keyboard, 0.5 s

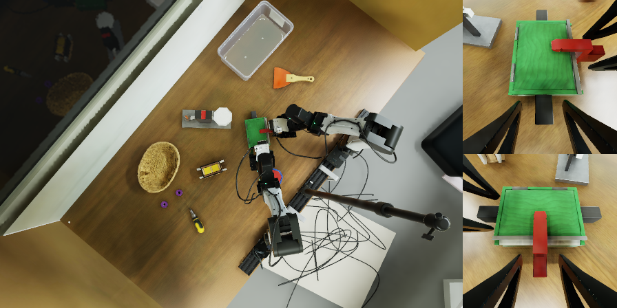R 189 1377 187, -65 75 -9, -14 -1 99, 50. L 123 1384 94, -10 75 66, 99 0 16, 56. Camera 1424, 0 100 6, 100 0 0

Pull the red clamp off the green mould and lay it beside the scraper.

R> d2 f6 s1 l1 x1 L> f6 s2 k1 x1
